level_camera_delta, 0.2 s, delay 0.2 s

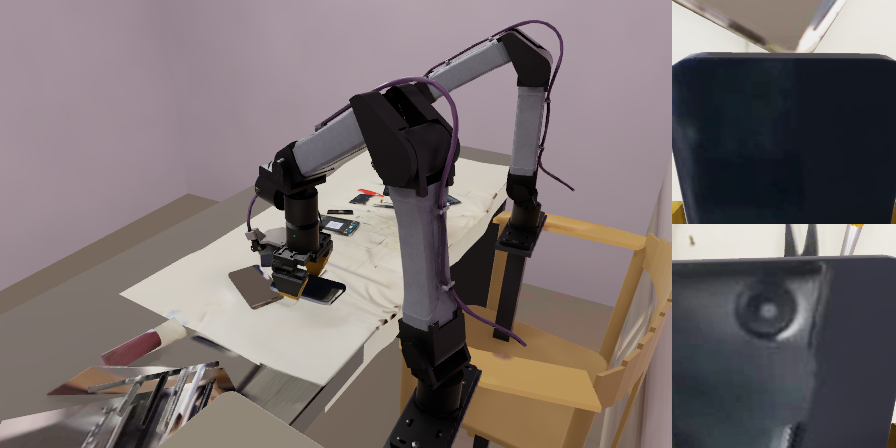R 181 538 1199, -5 100 0, 22 1 98, 70. L -59 548 798, -1 100 5, 44 -4 90, 66. Camera 600, 0 47 88, 100 0 0

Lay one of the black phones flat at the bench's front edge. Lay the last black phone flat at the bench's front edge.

R482506443497513502479 L530498518503503503479
